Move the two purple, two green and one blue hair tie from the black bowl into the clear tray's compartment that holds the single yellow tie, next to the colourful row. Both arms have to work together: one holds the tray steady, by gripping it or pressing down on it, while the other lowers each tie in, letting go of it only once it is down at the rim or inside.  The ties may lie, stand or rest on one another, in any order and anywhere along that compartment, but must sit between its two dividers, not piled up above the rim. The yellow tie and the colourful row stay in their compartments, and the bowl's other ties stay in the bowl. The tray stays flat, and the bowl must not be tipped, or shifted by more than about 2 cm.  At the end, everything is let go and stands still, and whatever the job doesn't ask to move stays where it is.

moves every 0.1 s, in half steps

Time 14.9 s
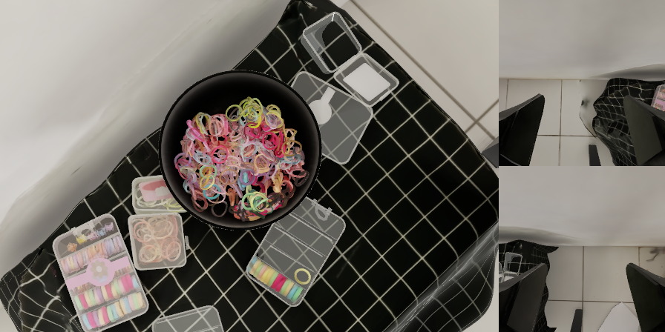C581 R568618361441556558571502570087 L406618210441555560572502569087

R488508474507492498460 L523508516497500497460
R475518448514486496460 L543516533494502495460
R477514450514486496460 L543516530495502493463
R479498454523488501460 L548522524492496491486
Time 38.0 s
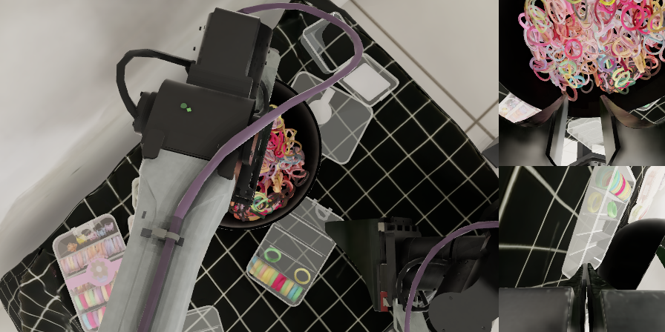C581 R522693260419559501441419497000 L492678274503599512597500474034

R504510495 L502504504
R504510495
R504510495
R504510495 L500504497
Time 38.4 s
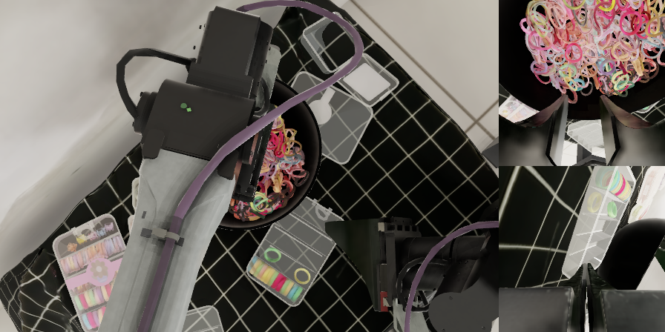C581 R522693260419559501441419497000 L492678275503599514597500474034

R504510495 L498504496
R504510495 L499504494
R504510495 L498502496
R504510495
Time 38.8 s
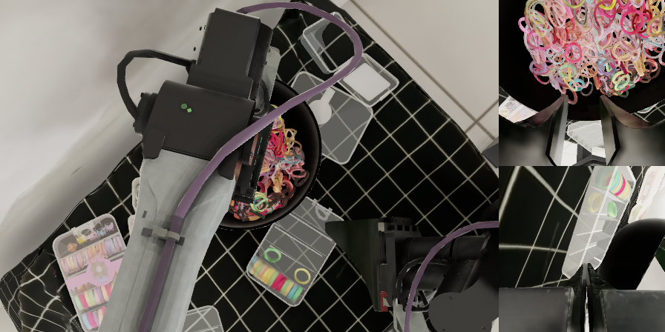C581 R522693260419559501441419497000 L492679274503599513597500474034

R504510495
R504510495
R504510495 L496506502
R504510495 L492510504497500500500
R504510495 L489518504496500502500
R504510495 L489522504495502503500
R504510495 L492512506
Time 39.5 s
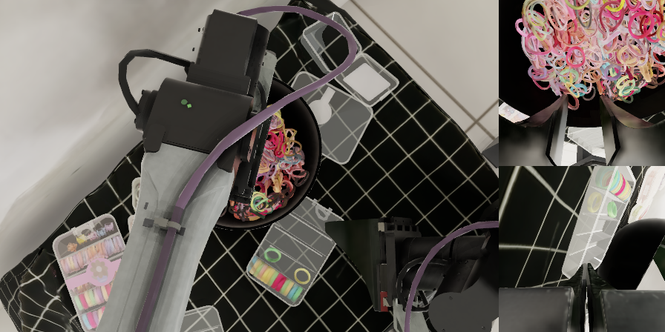C581 R522693260419559501441419497000 L491682274502599510597500475034

R504510495 L494506508499502502500
R504510495 L494502508
R504510495 L494502508
R504510495 L495504506500502500500
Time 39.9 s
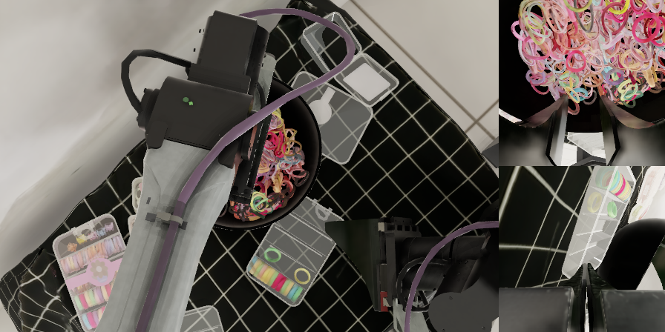C581 R522693260419559501441419497000 L491683274502600509597500475034

R504510495 L495506506
R504510495 L496508505
R504510495 L496506505499502502500
R504510495 L496502505
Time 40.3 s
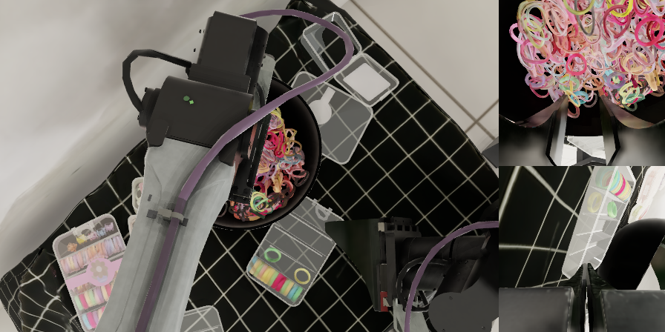C581 R522693260419559501441419497000 L491685274502600508597500475034

R504510495 L496502505
R504510495 L496496505
R504510495 L496494505
R504510495 L496494505
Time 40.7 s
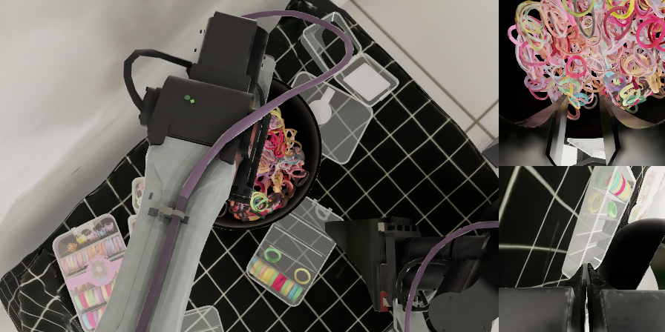C581 R522693260419559501441419497000 L491685274502600508597500475034

R504510495 L496496505
R504510495 L496498502
R504510495 L497498500
R504510495
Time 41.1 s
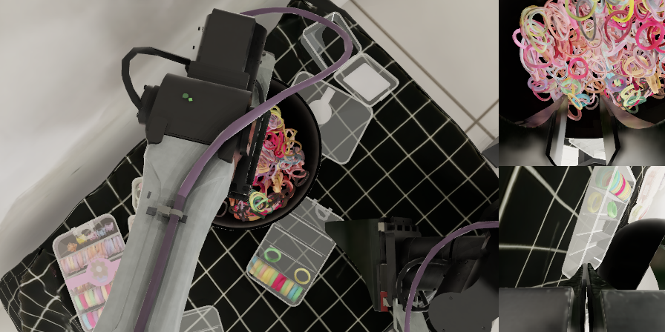C581 R522693260419559501441419497000 L490685275502600509597500474034

R504510495
R504510495 L498500496
R504510495 L498500496
R504510495 L498500496
R504510495
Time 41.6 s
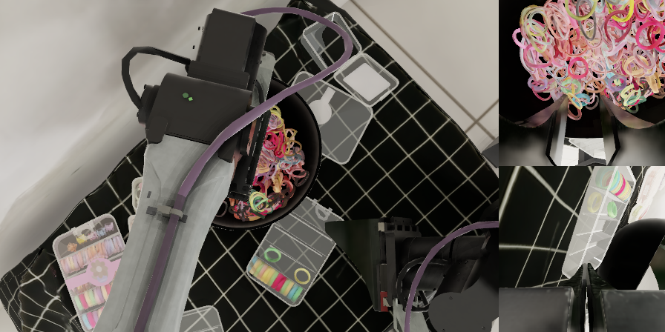C581 R522693260419559501441419497000 L490685275502600508597500474034

R504510495
R504510495
R504510495
R504510495
R504510495 L500500500500500500476
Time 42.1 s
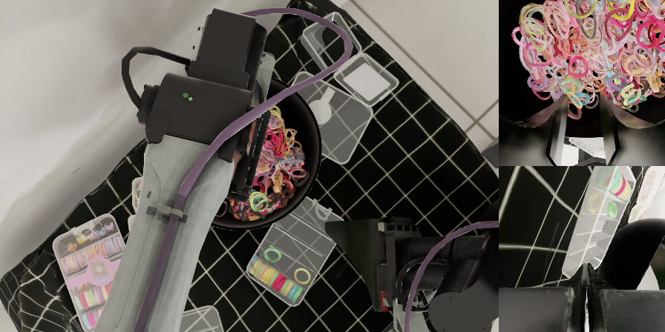C581 R522693260419559501441419497000 L490685274502600508597500474030

R504510495 L500500500500500500476
R504510495 L500500500500500500485
R504510495 L500500500500500500493
R504510495 L500500500500500500493
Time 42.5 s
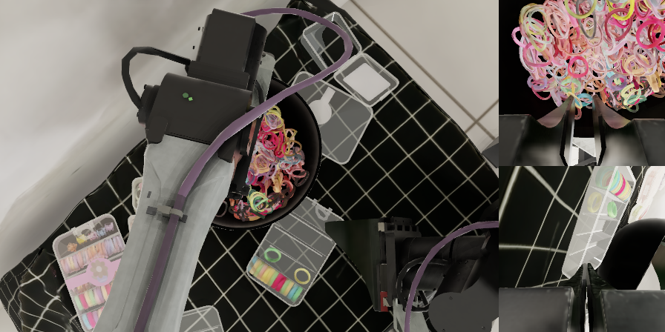C581 R522693260419559501441419497000 L490685274502600508597500474018

R504510495 L500500500500500500493
R504510495 L502484504504500498490
R504510495 L504470508507500498490
R504510495 L505454512513500497490
R504510495 L506438515517500496490
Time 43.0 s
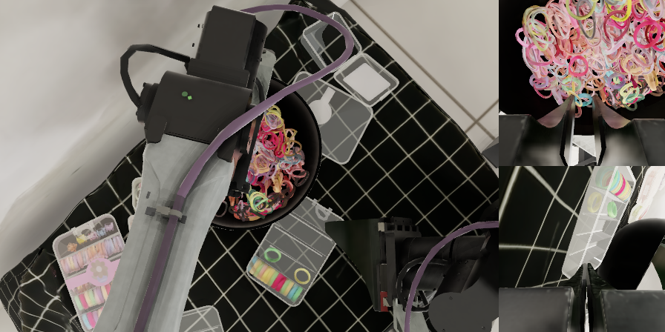C581 R522693260419559501441419497000 L490684275502600509597500474018

R504510495 L510414510522502495490
R504510495 L514386511532502493490
R504510495 L534356500545508490490
R504510495 L554340488556516489490
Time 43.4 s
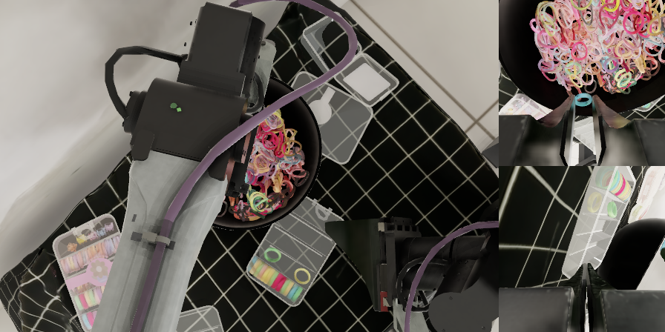C581 R522693260419559501441419497000 L491673274504598517596501473018

R504510495 L573374472556522489490
R504510495 L591416469553526492490
R504510495 L586452475548526493490
R504510495 L575484481541522495490
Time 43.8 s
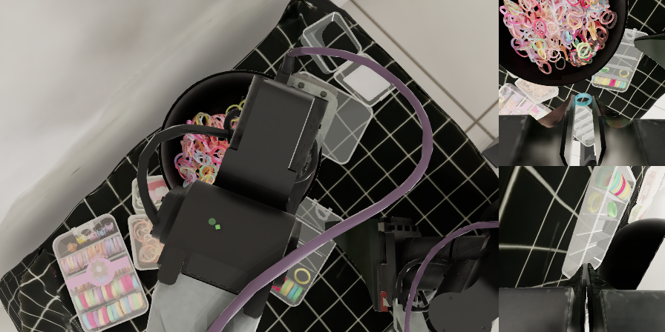C581 R522693260419559501441419497000 L502664264511594531592503461018

R504510495 L565498484541520495490
R504510495 L564502483541520495490
R504510495 L556488495538516492490
R504510495 L549494504534516494490
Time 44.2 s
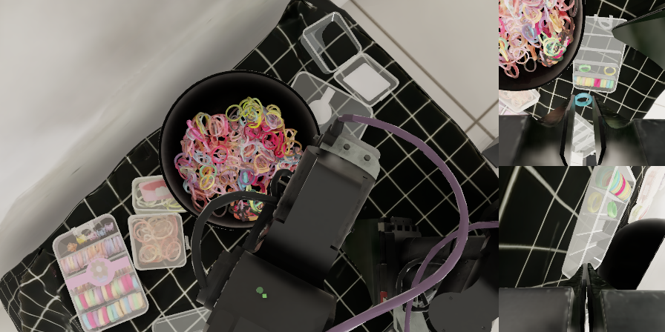C581 R522693260419559501441419497000 L509671256513593535587506452018

R504510495 L540508507529514493490
R504510495 L536528494524514496490
R504510495 L534516497521512497490
R504510495 L531510507521510497490
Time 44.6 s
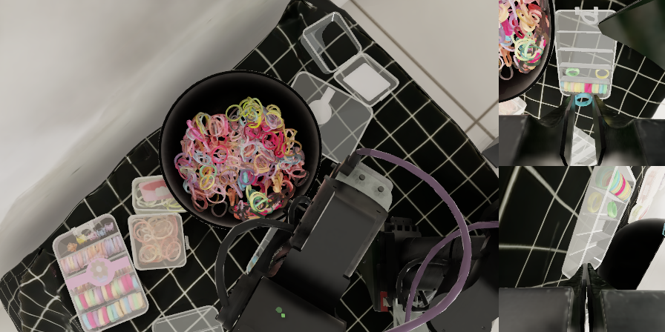C581 R522693260419559501441419497000 L512680252514593535584508447018

R504510495 L524508518518506497490
R504510495 L517518514514506499490
R504510495 L514524509510506500490
R504510495 L513528506507506501490
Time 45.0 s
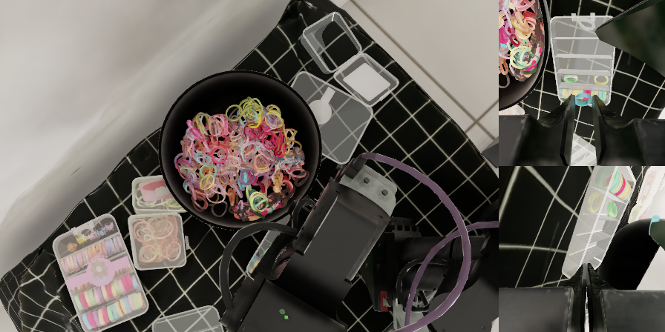C581 R522693260419559501441419497000 L512682253514592536583508445018

R504510495 L512526507506504502490
R504510495 L512520507507504501490
R504510495 L511518509507504501490
R504510495 L511516509507504501490
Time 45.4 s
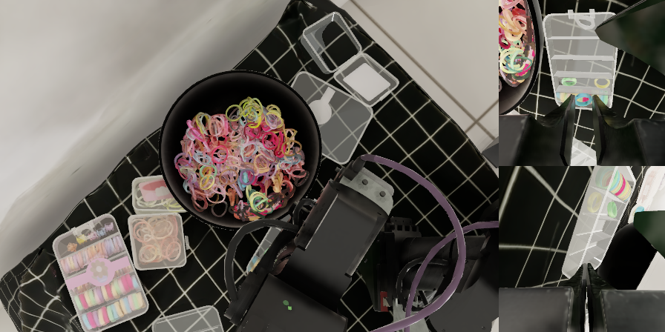C581 R522693260419559501441419497000 L512686252513593534583509444018

R504510495 L509518508507504501490
R504510495 L509518508506502502490
R504510495 L509512508507502501490
R504510495 L511506509508502499490
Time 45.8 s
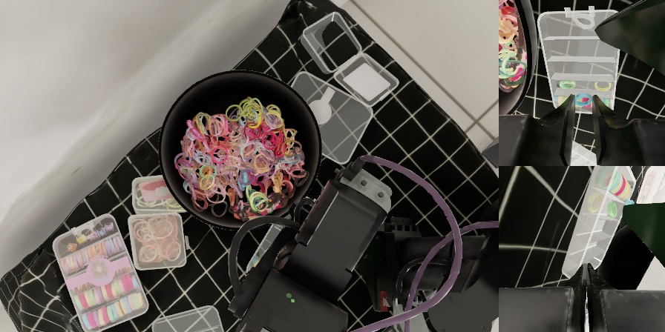C581 R522693260419559501441419497000 L512689252512594532582509444018

R504510495 L512500510510502498490
R504510495 L512498510510502498490
R504510495 L512498510510502498490
R504510495 L512498510510502498490
R504510495 L509498508508502499490
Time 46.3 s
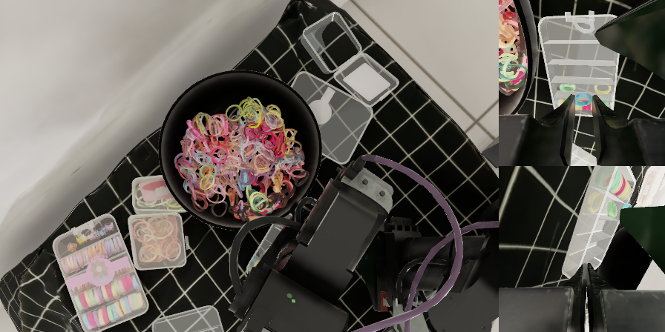C581 R522693260419559501441419497000 L513689253512593533582509444018

R504510495 L506498505506502499490
R504510495 L505496504
R504510495 L502496504
R504510495
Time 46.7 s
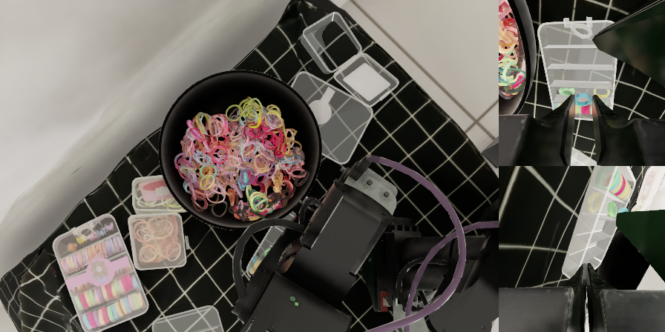C581 R522693260419559501441419497000 L513689253513593535582510444018

R504510495
R504510495
R504510495
R504510495
R504510495
R504510495
R504510495
R504510495
R504510495
R504510495
R504510495 L498506496
R504510495 L497512495497502503490
R504510495 L495516493
R504510495 L498512499
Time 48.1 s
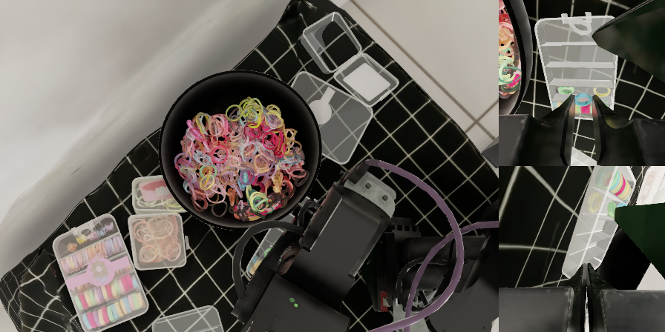C581 R522693260419559501441419497000 L513690252512593534581510443018

R504510495 L497518497496500502490
R504510495 L498520499
R504510495 L499520502496500502490
R504510495 L497522500
R504510495 L498524499
R504510495 L498524499
R504510495 L498524499
R504510495 L498524499
R504510495 L498522499
R504510495 L498520499
R504510495 L498520499
R504510495 L498520499
R504510495 L498520499
R504510495 L499510502
R504510495 L500498503
R504510495 L502492504500500500490
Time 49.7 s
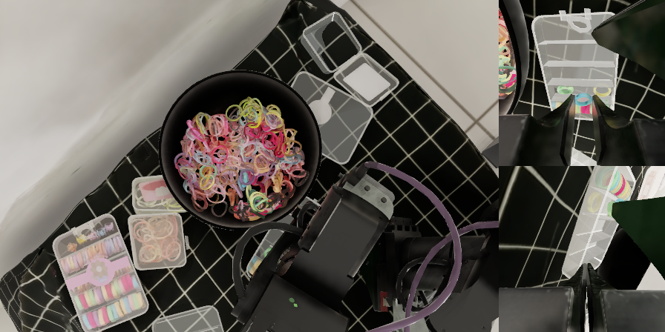C581 R522693260419559501441419497000 L512691252512593534581511442018

R504510495 L504486508503500497490
R504510495 L504484508
R504510495 L505484509505500497490
R504510495 L505484509505500497490
R504510495 L505484509505500497490
R504510495 L505484509505500497490
R504510495 L505484509505500497490
R504510495 L505484509
R504510495 L505484509
R504510495 L505484509
R504510495 L505484509505500497490
R504510495 L507470514508500494490
R504510495 L509456515512500492490
R504510495 L507456516512500492490
R504510495 L509456518512500492490
R504510495 L507460516511500493490
R504510495 L507464516511500493490
R504510495 L507470514508500494490
R504510495 L505476512507500495490
R504510495 L505476512507500495490
R504510495 L505478512507500495490
R504510495 L505482512505500497490
R504510495 L505482512505500497490
R504510495 L505482512505500497490
R504510495 L505482512505500497490
R504510495 L505482512505500497490
R504510495 L505482512505500497490
R504510495 L505482512505500497490
R504510495 L504482511505500497490
R504510495 L504484511
R504510495 L502486507
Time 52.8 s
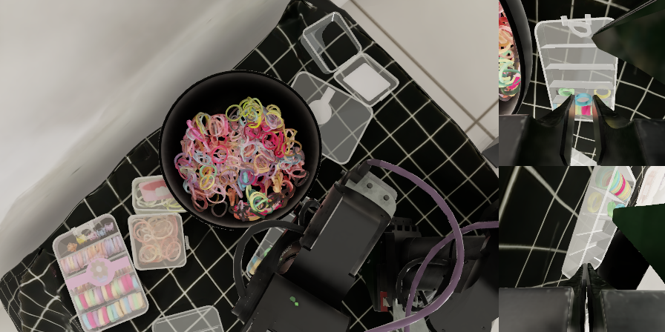C581 R522693260419559501441419497000 L513690253512593535581511442018

R504510495 L502488504
R504510495 L500490500
R504510495 L500492500
R504510495 L500492500
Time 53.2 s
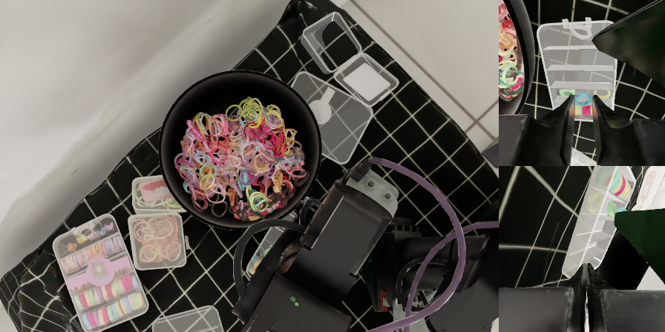C581 R522693260419559501441419497000 L513689254513593536581511442018

R504510495 L501494498
R504510495
R504510495
R504510495
R504510495
R504510495
R504510495
R504510495
R504510495
R504510495
R504510495
R504510495 L497502497
R504510495 L495510496497500500490
R504510495 L497516495496500502490
R504510495 L496522492495500503490
R504510495 L496524492493500502490
R504510495 L495528491492500504490
R504510495 L493534489491500505490
R504510495 L495534488491500505490
R504510495 L495538488491500505490
R504510495 L495540488489500507490
R504510495 L493540486489500507490
R504510495 L492540488489500507490
R504510495 L492538488489500507490
R504510495 L492538488489500507490
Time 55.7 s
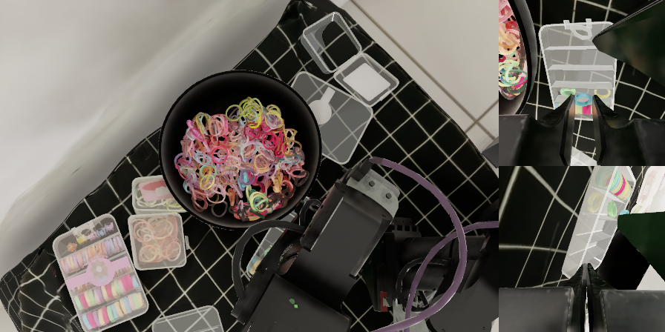C581 R522693260419559501441419497000 L513689254513592536581511442018

R504510495 L492538488489500507490
R504510495 L493534489491500505490
R504510495 L496518492495500503490
R504510495 L497512495
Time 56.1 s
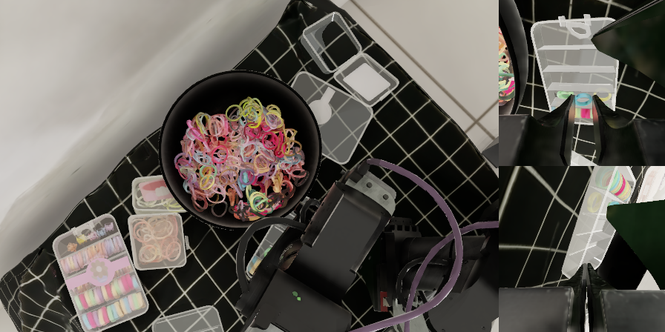C581 R522693260419559501441419497000 L513692253511594533581511442018

R504510495 L497512495
R504510495 L497512495
R504510495 L497512495496500502514
R504510495 L497510495496500502506
R504510495 L497510495
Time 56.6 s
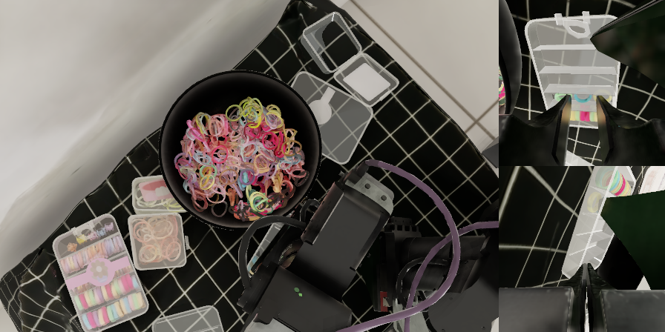C581 R522693260419559501441419497000 L513694252511594531581510442026

R504510495 L501496498
R504510495 L498494499
R504510495 L497494500
R504510495 L499494502
R504510495 L502476507507500498500
R504510495 L505458512512500495500
R504510495 L507442516516500493500
R504510495 L508426519519500490500
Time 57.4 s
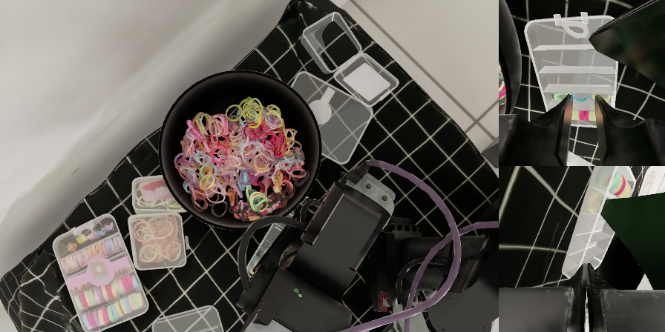C581 R522693260419559501441419497000 L513693252512594532581510442024

R504510495 L509410520520488485500
R504510495 L510404519518478481500
R504510495 L510410519512464479511
R504510495 L508416522509454476511
